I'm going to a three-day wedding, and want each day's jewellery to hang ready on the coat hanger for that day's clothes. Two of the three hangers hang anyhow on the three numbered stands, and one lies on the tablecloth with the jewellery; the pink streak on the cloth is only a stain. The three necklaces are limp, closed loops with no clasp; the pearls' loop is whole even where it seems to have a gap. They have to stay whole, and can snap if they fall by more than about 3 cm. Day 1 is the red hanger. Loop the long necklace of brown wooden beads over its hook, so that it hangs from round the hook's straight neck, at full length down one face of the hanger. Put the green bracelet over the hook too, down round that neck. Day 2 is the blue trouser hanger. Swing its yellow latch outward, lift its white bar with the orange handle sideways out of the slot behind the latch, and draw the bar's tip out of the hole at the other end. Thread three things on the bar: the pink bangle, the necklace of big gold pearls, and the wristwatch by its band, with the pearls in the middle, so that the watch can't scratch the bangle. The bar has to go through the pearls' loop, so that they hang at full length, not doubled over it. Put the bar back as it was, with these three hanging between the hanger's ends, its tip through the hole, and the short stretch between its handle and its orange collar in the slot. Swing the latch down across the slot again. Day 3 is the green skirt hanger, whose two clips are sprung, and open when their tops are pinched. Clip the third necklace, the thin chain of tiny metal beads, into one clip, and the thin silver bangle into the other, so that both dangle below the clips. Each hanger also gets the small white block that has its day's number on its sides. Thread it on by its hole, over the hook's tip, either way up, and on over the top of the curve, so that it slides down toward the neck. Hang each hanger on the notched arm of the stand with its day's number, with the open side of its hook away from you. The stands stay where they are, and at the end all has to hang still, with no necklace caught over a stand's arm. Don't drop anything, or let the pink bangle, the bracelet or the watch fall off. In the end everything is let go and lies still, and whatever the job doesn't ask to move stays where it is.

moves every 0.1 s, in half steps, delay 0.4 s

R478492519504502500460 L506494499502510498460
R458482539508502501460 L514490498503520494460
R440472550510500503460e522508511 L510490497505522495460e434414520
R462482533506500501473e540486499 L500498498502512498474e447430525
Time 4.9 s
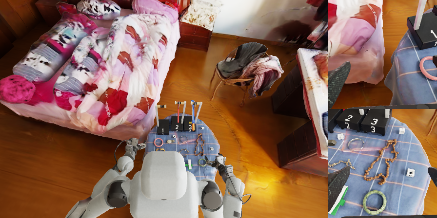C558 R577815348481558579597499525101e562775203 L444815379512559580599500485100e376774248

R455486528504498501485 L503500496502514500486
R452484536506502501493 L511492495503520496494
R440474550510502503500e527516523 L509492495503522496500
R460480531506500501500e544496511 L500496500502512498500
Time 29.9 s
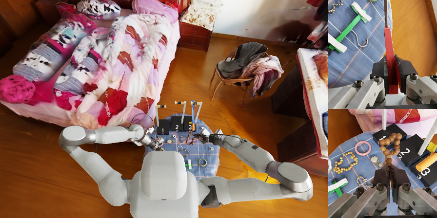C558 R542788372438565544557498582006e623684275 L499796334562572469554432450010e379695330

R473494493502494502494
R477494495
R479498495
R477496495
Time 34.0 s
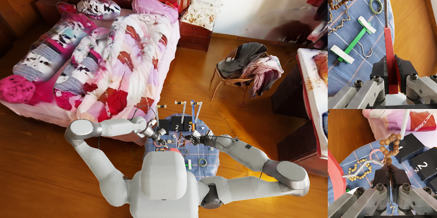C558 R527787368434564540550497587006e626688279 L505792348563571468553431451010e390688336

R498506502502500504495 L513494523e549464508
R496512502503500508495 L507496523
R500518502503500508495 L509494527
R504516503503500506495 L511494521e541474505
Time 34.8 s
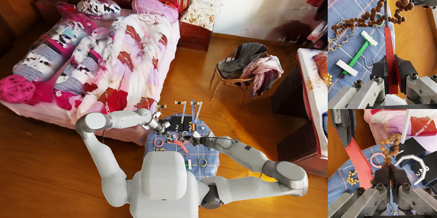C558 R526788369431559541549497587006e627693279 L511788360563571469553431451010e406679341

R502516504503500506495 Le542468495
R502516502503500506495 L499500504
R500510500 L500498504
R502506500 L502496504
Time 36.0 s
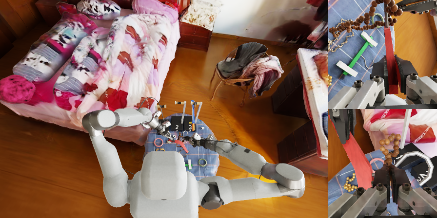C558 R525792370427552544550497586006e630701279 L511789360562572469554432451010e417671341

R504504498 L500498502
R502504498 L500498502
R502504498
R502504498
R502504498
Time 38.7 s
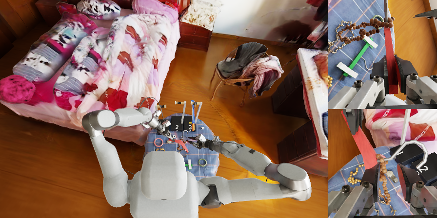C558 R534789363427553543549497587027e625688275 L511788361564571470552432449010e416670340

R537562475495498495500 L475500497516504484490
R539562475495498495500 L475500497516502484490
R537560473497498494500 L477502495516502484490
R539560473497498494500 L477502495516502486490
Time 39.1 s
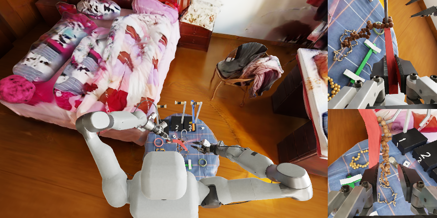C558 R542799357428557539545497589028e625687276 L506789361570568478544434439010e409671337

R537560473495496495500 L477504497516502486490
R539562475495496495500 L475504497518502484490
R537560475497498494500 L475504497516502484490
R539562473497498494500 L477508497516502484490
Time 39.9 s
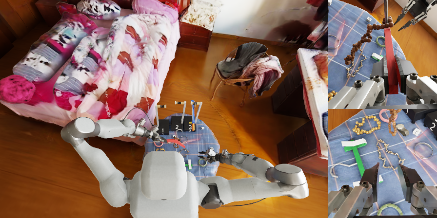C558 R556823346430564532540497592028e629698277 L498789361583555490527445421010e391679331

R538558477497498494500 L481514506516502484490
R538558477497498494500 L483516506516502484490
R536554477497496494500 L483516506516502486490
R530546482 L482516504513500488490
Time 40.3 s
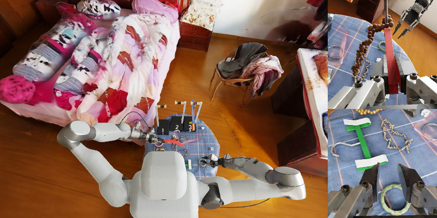C558 R564837339432568528536498593028e631706276 L494791361589545495518454413010e384687330

R525536489500500496500 L486510504509500491490
R515522492 L492508501505500495490
R508508499 L488512503511502491490
R504502501 L483514506516504486490e468556488
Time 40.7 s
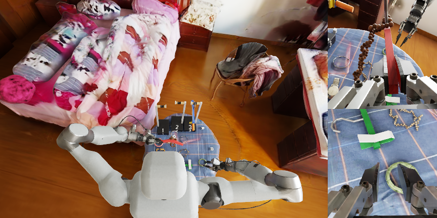C558 R570846334433570525534498594028e632713274 L491794362593537497512463408010e380694330

L479520507514502486490e462564483
L489506507509498491490
L493506505507500493490
L492504503509502493490
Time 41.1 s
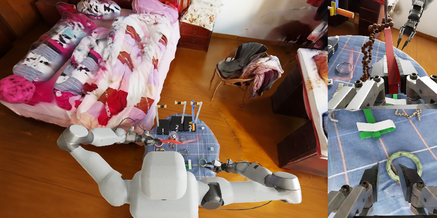C558 R571848334434571525534498594028e633714274 L489796362595532497508469405010e378698330

L488510503509500493490e473548479
L490510503509500491490e468554472
L491506507509500489490
L493506505509502493490
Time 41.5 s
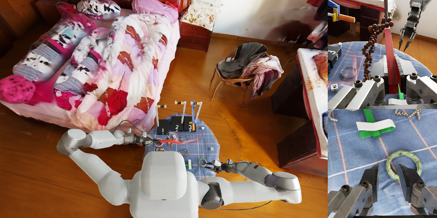C558 R571848334434571525534498594028e633714274 L487797363597526499505475403010e373707327

L492506503506500497490e488524485
Le488518485
hold
hold
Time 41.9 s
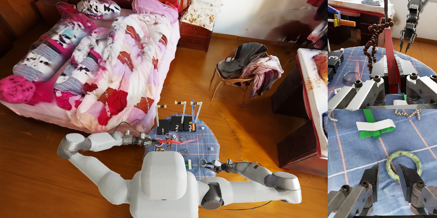C558 R571848334434571525534498594028e633715274 L485798364598520499503481402010e370714325

hold
hold
hold
hold
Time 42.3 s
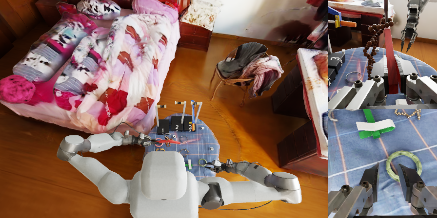C558 R571848334434571525534498594028e633715274 L485799364598520500503482402010e369716324

hold
hold
hold
hold
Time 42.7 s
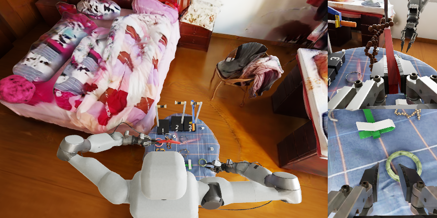C558 R571848334434571525534498594028e633715274 L485799364598520500503482402010e369716324

hold
hold
hold
hold
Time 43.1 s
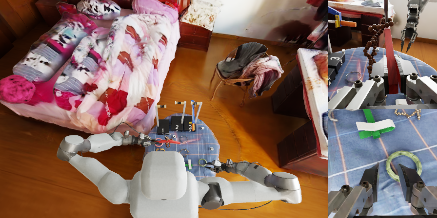C558 R571848334434571525534498594028e633715274 L485799364598520500503482402010e369716324

hold
hold
hold
hold
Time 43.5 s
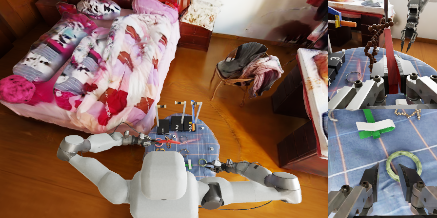C558 R571848334434571525534498594028e633715274 L485799364598520500503482402010e369716324

hold
hold
hold
hold
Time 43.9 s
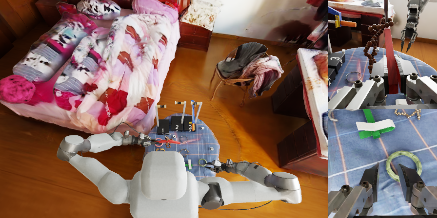C558 R571848334434571525534498594028e633715274 L485799364598520500503482402010e369716324

hold
hold
hold
hold
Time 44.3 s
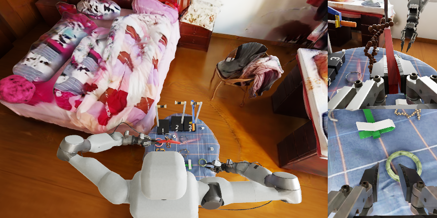C558 R571848334434571525534498594028e633715274 L485799364598520500503482402010e369716324

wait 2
R491516505
R479532509
R483522506
R489518511
R493522511
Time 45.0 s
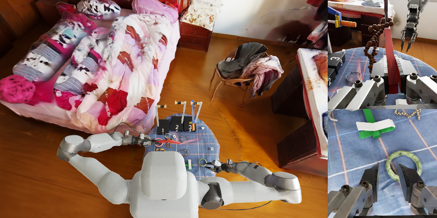C558 R571849334434571525534498594028e633716273 L485799364598520500503482402010e369716324

R487524510
R495514507
R499510506
R500512504
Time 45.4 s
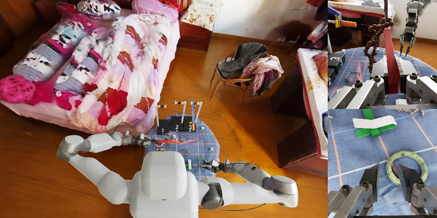C558 R567855335434571525534499594028e633724270 L485799364598520500503482402010e369716324

R500514502
R500512502
R500512504
R500512504
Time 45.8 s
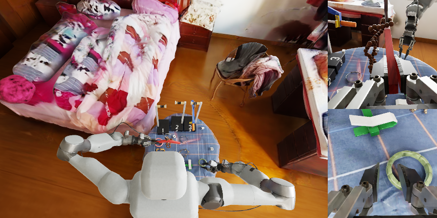C558 R566858336434571525534498594028e633729268 L485799364598520500503482402010e369716324

R500512504
R502506502
R502502502500498500472
R502502500500498500472
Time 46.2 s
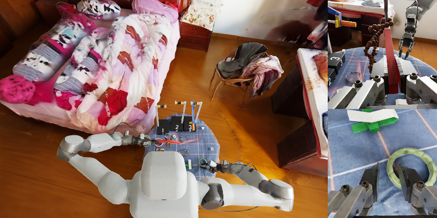C558 R566860336434571525534498594028e632732267 L485799364598520500503482402010e369716324

R502500502502500500481
R502500500500500498489
R501502496500498498489
R500500496500498500489
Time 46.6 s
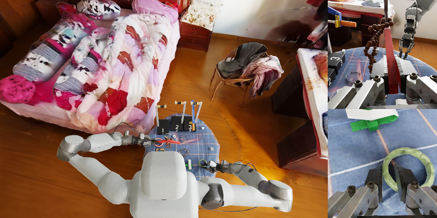C558 R566861336433570525534498594012e632734267 L485799364598520500503482402010e369716324

hold
hold
hold
hold
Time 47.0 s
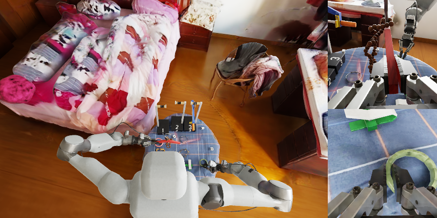C558 R566861337434570526534498594012e632733267 L485799364598520500503482402010e369716324

R498456500
R498412500
R481392506499500508490
R457398507496500519490
R441408513495500527490
R436410524497502529490
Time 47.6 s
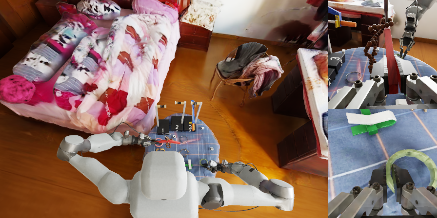C558 R566850338433570527535498594012e633725270 L485799364598520500503482402010e369716324

R435410532498504531490
R435408532498504532490
R436410534500504532490
R431410533500504532490
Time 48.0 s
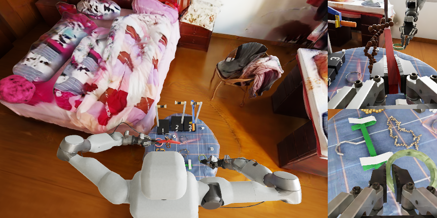C558 R556833340423559526537507593012e633714274 L485799364598520500503482402010e369716324

R431408533498504532490
R433408530498502532490
R433408530500502530490
R433408532500504532490
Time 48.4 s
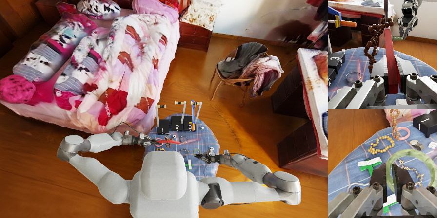C558 R543815347413540528537517591012e633716273 L485799364598520500503482402010e369716324

R433406530498504532490
R433408530498504532490
R433404528500504532490
R433404528498504532490
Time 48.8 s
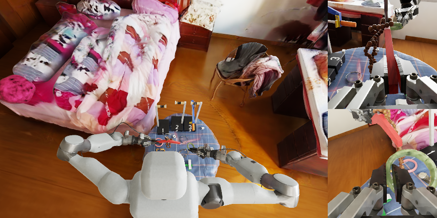C558 R530797353407520530535527590012e633724270 L485799364598520500503482402010e369716324

R433404528498504532490e482600482
R433402530500504534490e472612485
R462440517500502520490
R486476504501498506490
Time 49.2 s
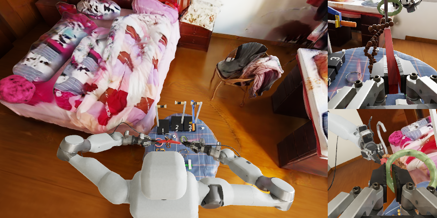C558 R518780359406500534531538587012e631737268 L485799364598520500503482402010e369716324

hold
hold
hold
hold
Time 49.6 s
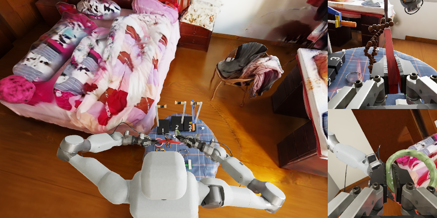C558 R509767363407486535527542587011e629750266 L485799364598520500503482402010e369716324

R482500500498498500490
R464502502498496498490
R454498502498494498490
R452496502498492498490
R454500500498494498490
R456502499
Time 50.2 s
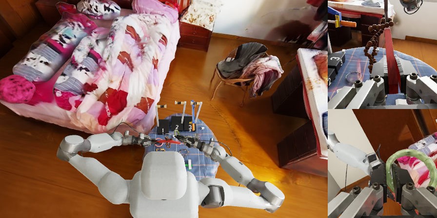C558 R506768363407488534526543586011e627753267 L485799364598520500503482402010e369716324

R455506495501496488490
R455510493501494476490
R461506495502494468490
R467508492502494464490e499498528
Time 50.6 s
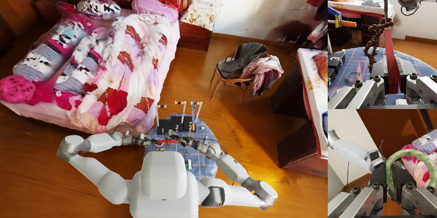C558 R497769364405490531524545586011e625760271 L485799364598520500503482402010e369716324

R477506493503492461490e500496530
R485506494506492463490
R490508497506494463490
R491516493503494461490
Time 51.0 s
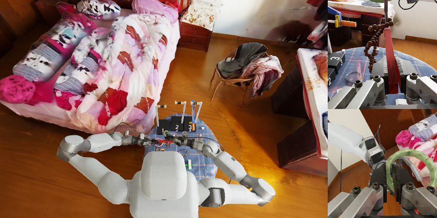C558 R490774363405512527530540587011e624761275 L485799364598520500503482402010e369716324

R495516491504492465490e504476548
R499518488505494471490e507468541
R503522490503496475490
R499510490501496488490
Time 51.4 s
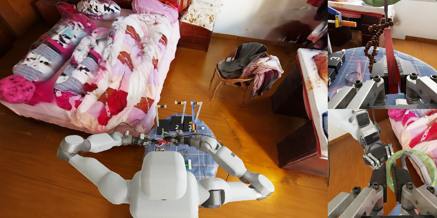C558 R489778362410538523536530588011e624760282 L485799364598520500503482402010e369716324

R499506494501498496490e509472511
R501510492501498496490e513464506
R505514491501500494490
R501510492501500496490
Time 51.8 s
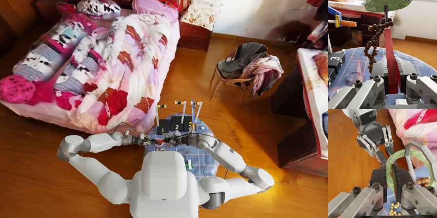C558 R489782360417551521537523590011e625756288 L485799364598520500503482402010e369716324

R501510492501498496490
R501510494499498494490e507470509
R501508494e509464511
R504504498
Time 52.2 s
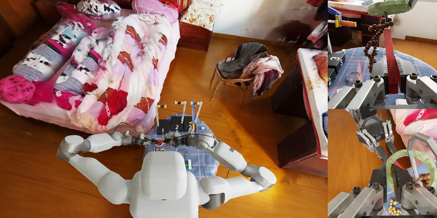C558 R490785359418554521537522590011e626751290 L485799364598520500503482402010e369716324

hold
hold
hold
R498498500502500500514
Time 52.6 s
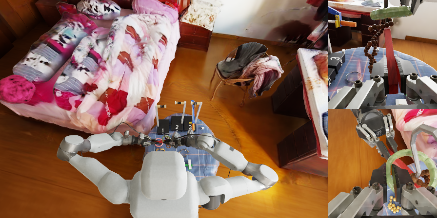C558 R490786358419556520537522590011e627748291 L485799364598520500503482402010e369716324

R498500500502500500513
R500500500500500500511
hold
hold
hold
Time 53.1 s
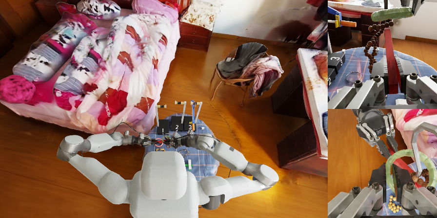C558 R490786358419556520537521590020e627748291 L485799364598520500503482402010e369716324

hold
R539476493500502500500
R581452484
R588476507503514496500
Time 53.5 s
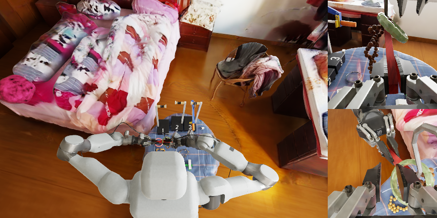C558 R490786358419556520537521590023e628745288 L485799364598520500503482402010e369716324

R570512526501524494500
R555528521497524494500
R551536524497524494521
R546544529497526494521
R540544527495524495515
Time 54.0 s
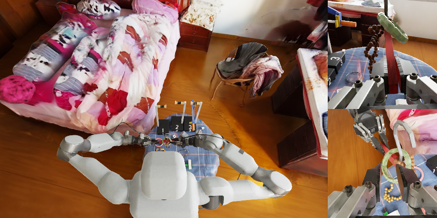C558 R506782360423557529548520586023e632732277 L485799364598520500503482402010e369716324

R540544527498524496500
R544546531498528496500
R544548527495526495500
R542546527497524494500
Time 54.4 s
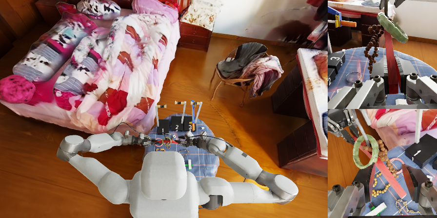C558 R516790367432560542563519575043e633727273 L485799364598520500503482402010e369716324

R544546533500526496500
R542546529498526496500
R540548529498526496500
R542548531498526496500
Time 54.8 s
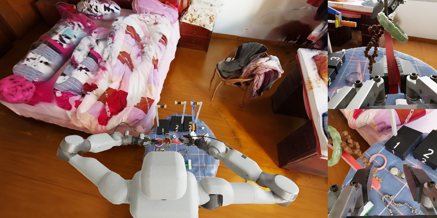C558 R524797373442563552575517564043e633727272 L485799364598520500503482402010e369716324

R542548529498524496500
R542548531497524494500
R542550533497526494500
R540548531500526496500
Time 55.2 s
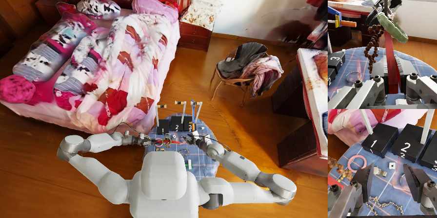C558 R533806380455565561586515548043e633730274 L485799364598520500503482402010e369716324

R542548529500526496500
R544552531498526496500
R542550531498526496500
R544550531500526496500e483558512
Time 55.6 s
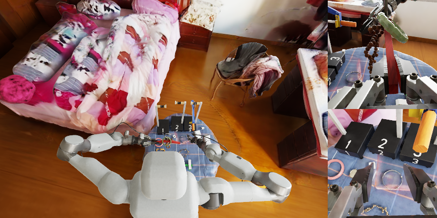C558 R542814388469566568594512532043e632737277 L485799364598520500503482402010e369716324

R544552531500526496500e481562512
R544548533500526496500
R545546535499526494500
R547548537499528494500
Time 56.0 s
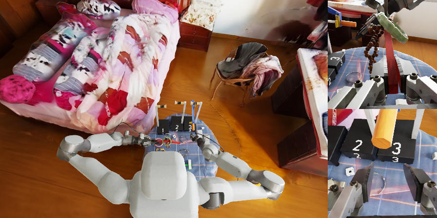C558 R552825395486568572599508512043e629747281 L485799364598520500503482402010e369716324

R545548535499526494500
R545548535501526494500
R547548535501526496500
R542548531500524496500
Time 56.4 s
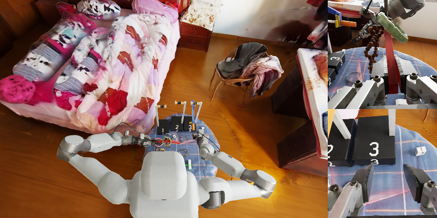C558 R560833401500568573600505495043e625757284 L485799364598520500503482402010e369716324

R531530520500516496500e475538509
R522524517500512496500e477534507
R524524517500514498500
R522526515500514498500
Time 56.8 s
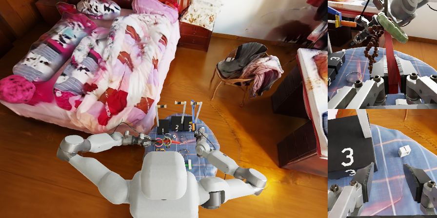C558 R569842408516568572597502477043e620766288 L485799364598520500503482402010e369716324

R520518514502510498500
R516512512502508498500
R513510510500508498500
R509508509500506498500
